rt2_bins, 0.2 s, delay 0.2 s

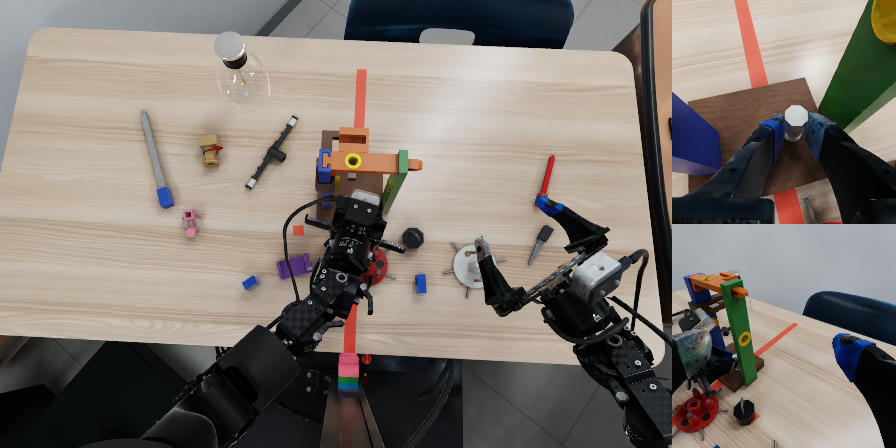R 276 -198 230, 81 59 0, 59 -81 -2, 92. L 346 -24 51, 84 -22 -49, -26 -97 -1, 14. Camera 143 19 762, 22 1 -98, 6 -100 0

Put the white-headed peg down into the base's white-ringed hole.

0 128 128 128 128 128 128 1 128 128 125 129 127 127 255
